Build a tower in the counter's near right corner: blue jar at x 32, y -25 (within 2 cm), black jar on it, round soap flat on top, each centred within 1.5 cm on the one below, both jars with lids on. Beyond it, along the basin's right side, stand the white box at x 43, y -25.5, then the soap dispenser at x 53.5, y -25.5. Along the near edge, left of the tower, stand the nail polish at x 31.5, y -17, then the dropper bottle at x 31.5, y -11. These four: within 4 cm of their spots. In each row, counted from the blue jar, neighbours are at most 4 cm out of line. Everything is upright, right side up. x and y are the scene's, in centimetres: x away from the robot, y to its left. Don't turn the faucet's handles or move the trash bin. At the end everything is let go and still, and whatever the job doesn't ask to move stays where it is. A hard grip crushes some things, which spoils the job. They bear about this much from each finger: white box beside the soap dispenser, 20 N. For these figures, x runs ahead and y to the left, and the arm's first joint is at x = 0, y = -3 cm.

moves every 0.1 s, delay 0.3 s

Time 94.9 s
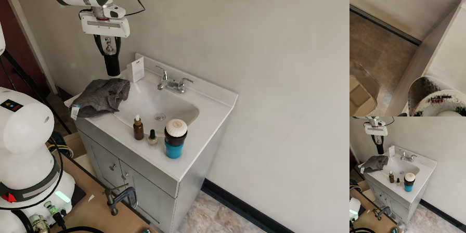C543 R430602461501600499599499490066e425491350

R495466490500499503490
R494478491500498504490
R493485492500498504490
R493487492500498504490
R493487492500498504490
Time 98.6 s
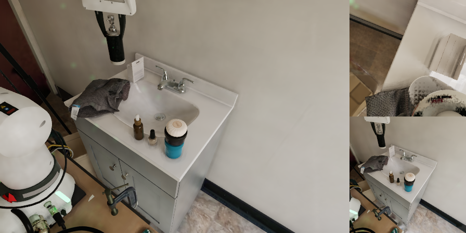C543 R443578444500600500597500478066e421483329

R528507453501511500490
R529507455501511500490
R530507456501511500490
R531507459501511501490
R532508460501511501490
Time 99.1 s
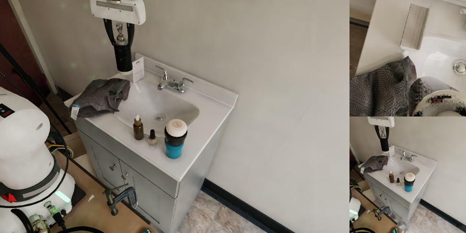C543 R453580429500600499594500467066e419481320

R533508463501511500490
R535508465501511500490
R536508467501511500490
R538508468501511500490
R541508470501510499490
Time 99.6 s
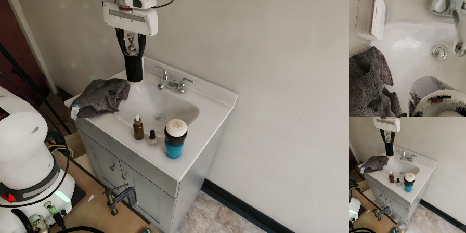C543 R468583415499600499588500453066e418480313

R542508471500510499490
R544508474500509499490
R545509475499509499490
R548510478499509499490
R550512481498509499490
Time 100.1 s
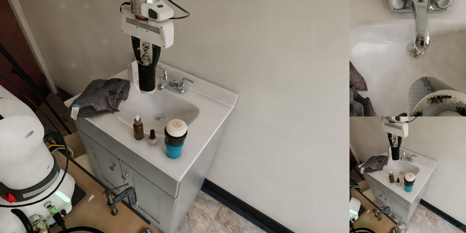C543 R482585405498600501580502440066e419480311

R553513484498508499490
R555513488497508498490
R557512490497508498490
R558512492497509499490
R558512492497509499490
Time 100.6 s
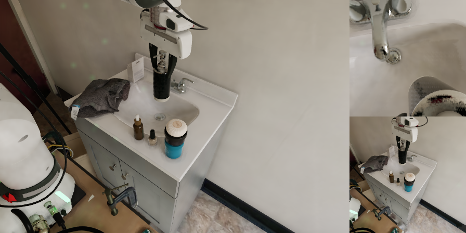C543 R496588397498600503572503430066e421481313

R558513493497509499490
R558514493497509499490
R557515494497510500490
R557517494498509500490
R556518495498508500490
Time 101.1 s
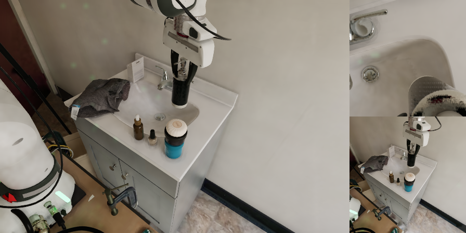C543 R516591393499600502562502421066e430482320

R541514499499506501490
R537516500499503501490
R533517501
R532517500
R526514500
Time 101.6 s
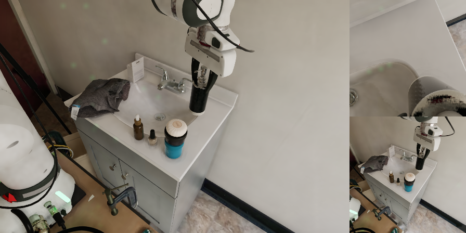C543 R531595390500600501554501416066e438485326

R519516500
R514516501
R510517502
R509516501
R509514501
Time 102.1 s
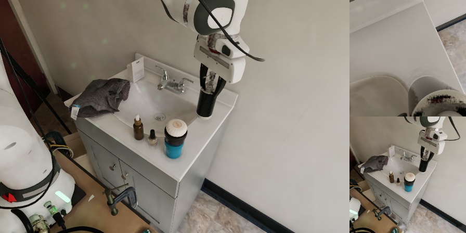C543 R538600389500600501553501415066e444488331

R508513500
R507511500
R507510500
R506509500
R506508500
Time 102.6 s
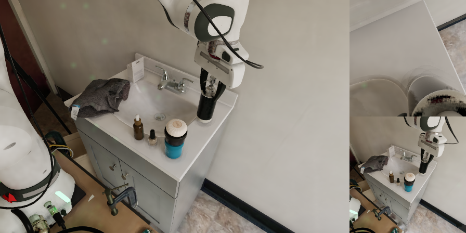C543 R539604389500600501553501415066e446489332

R505508500
R505507500
R505507500
R505506500
R505505500
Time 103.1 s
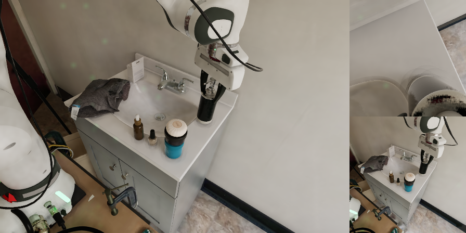C543 R539606389500600501553501415066e447490333

R505505500
R505504500
R505504500
R504503500
R503501500
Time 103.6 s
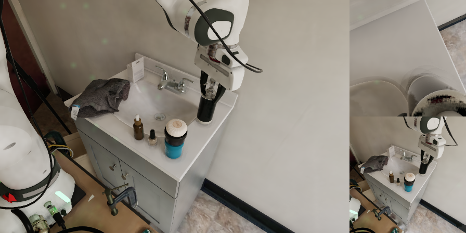C543 R539607389499600501553501416066e447490333

hold
hold
hold
R498500500
R498500500
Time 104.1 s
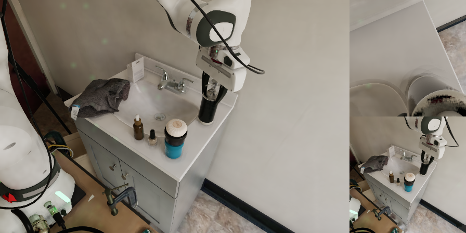C543 R541607389500600501554501416066e448491334

hold
R498500500
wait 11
R499500499499501500515
R499500499499501500515
R499500499499501500513
hold
hold
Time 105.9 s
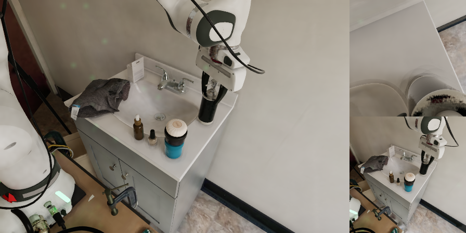C543 R541607390499600500554501416078e448491334

hold
R500492499
R500484499
R500469499
R500457499
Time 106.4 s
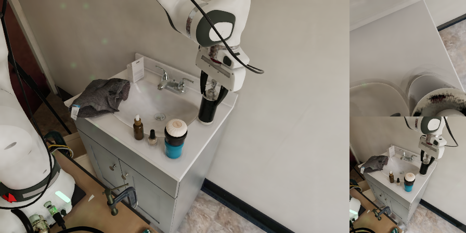C543 R540607390499600500553501415079e448490334

R501450498
R501447497
R499450497
R497455499
R486468507
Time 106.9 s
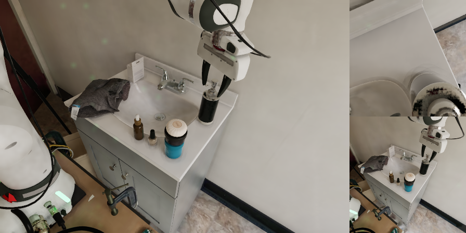C543 R540593390498600501553502415079e444488331

R477480516498498499500
R468493522498497499500
R463501526498495499500
R460507525498494499500
R459509523499493498500
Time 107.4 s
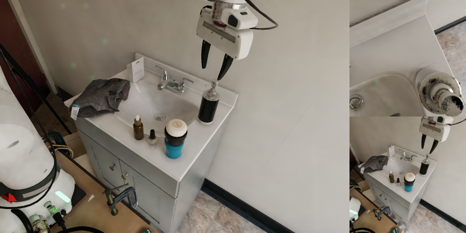C543 R535580394498600501553502416079e440486328

R459509522499493498500
R461509522500493497500
R462510523500493496487
R463512524500493496487
R463513525501493496493
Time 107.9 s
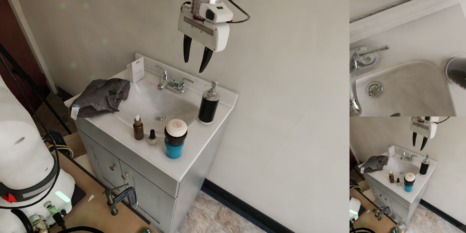C543 R519582406496600500560502420079e436485328

R464514525501493496500
R464514525501493496500
R465513524501493496500
R465513525501493496500
R465513525501493497500
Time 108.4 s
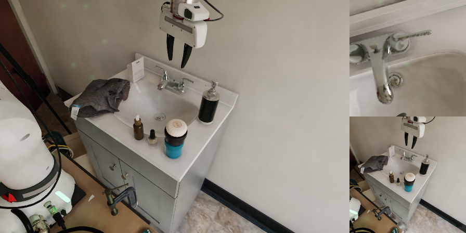C543 R504586416496600499566502425067e433484329

R465513526501493497500
R466514527501493497500
R466515528501493497500
R467517529501492497500
R467518530501492497500
